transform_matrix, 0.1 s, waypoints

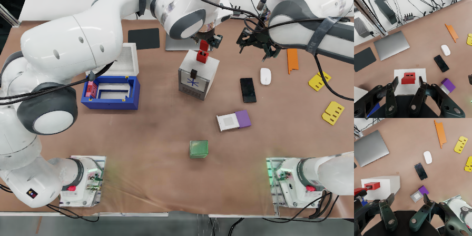R 433 -252 344, 0 0 -100, -44 -90 0, 85. L 518 -74 313, 26 -13 -96, -44 -90 0, 62. Camera -16 32 933, 31 2 -95, 0 -100 -2
right matrix: 0.898 -0.440 -0.002 0.433 -0.440 -0.898 -0.002 -0.252 -0.001 0.002 -1.000 0.344; gripper: 0.085
left matrix: 0.857 -0.445 0.260 0.518 -0.425 -0.896 -0.131 -0.074 0.291 0.002 -0.957 0.313; gripper: 0.062

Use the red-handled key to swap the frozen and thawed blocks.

right matrix: 0.900 -0.436 -0.006 0.432 -0.436 -0.900 -0.002 -0.252 -0.005 0.004 -1.000 0.344
left matrix: 0.864 -0.431 0.261 0.520 -0.413 -0.902 -0.124 -0.073 0.289 0.000 -0.957 0.310
